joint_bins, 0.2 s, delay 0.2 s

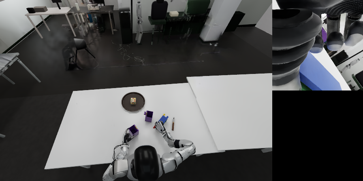R joints -43 -75 100 -20 -68 50 0, 326 -190 60, 61 -38 -69, -67 -72 -19, 54, tips -10 -71 134, -12 -139 131, 4 -79 86, 19 -84 84, 33 -87 74. L joints 16 33 -35 -25 -7 17 35, 267 80 62, 51 -82 -27, 85 53 2, 69, tips -19 58 138, -20 142 132, -1 79 85, 14 83 83, 28 83 77. Camera -73 42 1062, 64 -2 -77, -6 -100 -2

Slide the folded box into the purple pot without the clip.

128 128 128 128 128 128 128 34 128 128 128 128 128 128 128 128 128 128 128 128 128 128 128 128 128 128 127 128 129 128 79 128 128 128 128 128 128 128 128 128 128 128 128 128 128 128
